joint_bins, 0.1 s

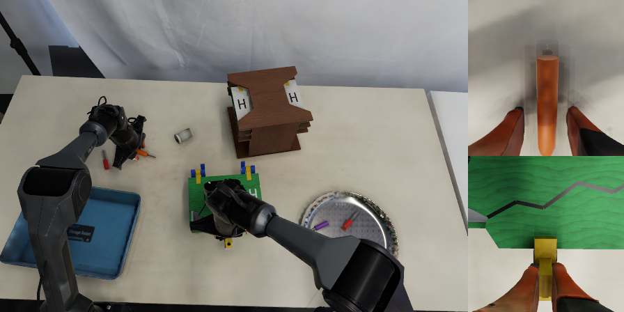R joints 50 108 -75 3 64 46, 206 -9 102, -1 -1 -100, 12 -99 1, 9. L joints -3 131 -93 -5 50 -71, 462 274 15, 12 -4 -99, 94 -31 13, 30. Camera 7 -12 878, 46 -1 -89, 3 -100 2

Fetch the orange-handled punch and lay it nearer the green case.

128 128 128 128 128 128 0 128 128 128 128 128 128 52
